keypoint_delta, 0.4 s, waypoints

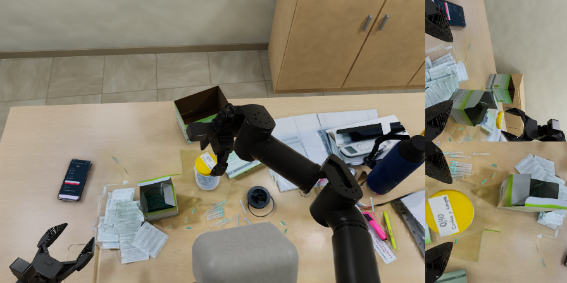R -31 1053 507, -36 92 -12, -32 -1 95, 92. L -393 1025 282, 41 25 88, 91 -1 -42, 92. Camera 1196, -1 87 49, 100 1 0

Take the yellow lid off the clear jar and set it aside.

R501509500497499503502500496
